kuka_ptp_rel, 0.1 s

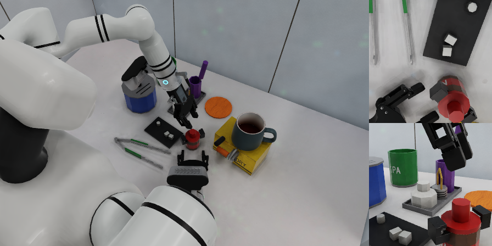R joints -3 113 -147 -63 -129 29 153, 359 -76 21, 82 45 -35, 48 -88 0, 57. L joints -72 -107 112 50 110 75 42, 401 -44 131, 5 -41 -91, 99 11 0, 38. Camera -61 -293 835, 51 30 -81, 51 -86 0

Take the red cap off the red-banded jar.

R: PTP_REL {A1 0.81, A2 0.76, A3 0.55, A4 0.88, A5 0.17, A6 -0.33, A7 0.01}
R: GRIP(57.1)
L: PTP_REL {A1 -0.03, A2 0.00, A3 -0.01, A4 0.00, A5 0.00, A6 0.05, A7 0.00}
L: GRIP(37.7)
